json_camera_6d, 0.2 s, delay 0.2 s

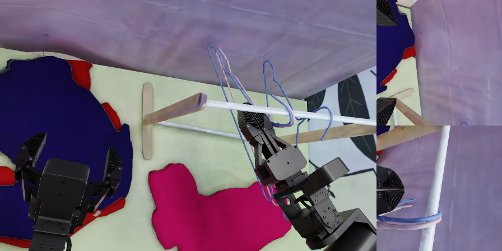R 116 -32 648, -47 -84 25, 85 -36 39, 0. L -195 26 568, -6 -64 76, 93 25 28, 105. Camera 923, 34 -20 -92
{"right": {"position": [0.116, -0.032, 0.648], "rotation": [0.234, -0.397, -0.888, 0.849, -0.361, 0.385], "gripper": 0.000}, "left": {"position": [-0.195, 0.026, 0.568], "rotation": [0.371, -0.723, -0.582, 0.927, 0.248, 0.282], "gripper": 0.105}}

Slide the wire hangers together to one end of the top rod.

{"right": {"position": [0.163, -0.033, 0.667], "rotation": [0.258, -0.409, -0.875, 0.894, -0.242, 0.377], "gripper": 0.000}, "left": {"position": [-0.195, 0.026, 0.568], "rotation": [0.371, -0.723, -0.582, 0.927, 0.248, 0.282], "gripper": 0.105}}
